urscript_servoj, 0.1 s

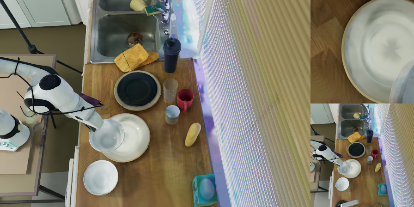R joints 1 -21 -13 -140 -11 136 -17, 480 -124 186, 23 -12 -97, 80 -54 26, 7. Camera 715 -569 1207, 4 47 -88, 100 -8 0
servoj([0.0150, -0.3658, -0.2340, -2.4510, -0.1857, 2.3736, -0.2962])
rq_move(232)

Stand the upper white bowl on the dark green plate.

servoj([0.0197, -0.3064, -0.1643, -2.4066, -0.2258, 2.3872, -0.1758])
rq_move(255)
